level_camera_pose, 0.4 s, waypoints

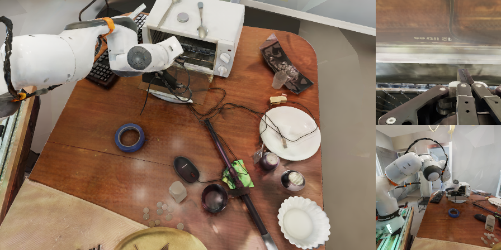R -54 775 708, 27 71 65, -94 3 35, 0. Camera 836, 0 89 45, 100 0 0
R486694427527571565406503535000

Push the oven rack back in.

R487692429525571566407500536000
